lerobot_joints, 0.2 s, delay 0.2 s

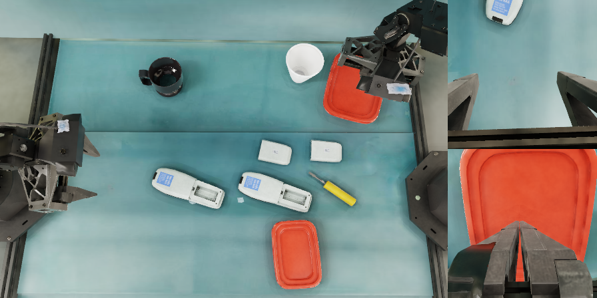R joints -54 -1 34 4 60 -131, 234 -280 79, -8 3 -100, 27 96 1, 0. L joints 2 -44 56 0 50 0, 10 240 157, 2 -46 -89, -100 -4 0, 66. Camera -144 7 835, 29 1 -96, 2 -100 0
{"right_j1.pos": -53.6, "right_j2.pos": -1.2, "right_j3.pos": 33.9, "right_j4.pos": 4.4, "right_j5.pos": 59.6, "right_j6.pos": -130.8, "right_grip.pos": 0, "left_j1.pos": 1.8, "left_j2.pos": -43.8, "left_j3.pos": 56.4, "left_j4.pos": 0.5, "left_j5.pos": 49.8, "left_j6.pos": -0.4, "left_grip.pos": 98}

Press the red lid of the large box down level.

{"right_j1.pos": -54.1, "right_j2.pos": 2.1, "right_j3.pos": 30.4, "right_j4.pos": 5.3, "right_j5.pos": 61.1, "right_j6.pos": -131.7, "right_grip.pos": 0, "left_j1.pos": 1.8, "left_j2.pos": -43.8, "left_j3.pos": 56.4, "left_j4.pos": 0.5, "left_j5.pos": 49.8, "left_j6.pos": -0.4, "left_grip.pos": 99}
